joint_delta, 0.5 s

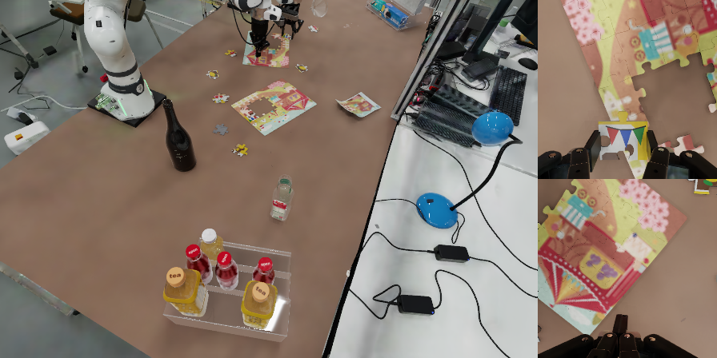R joints 46 26 15 -116 -9 143 4, 291 -4 74, -1 0 -100, 89 -46 -1, 0. L joints -27 9 -12 -151 4 159 46, 329 263 49, -3 0 -100, -100 -7 3, 51. Camera 851 -1140 873, -20 53 -82, 90 44 6

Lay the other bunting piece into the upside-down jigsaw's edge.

L498390424351441557945490
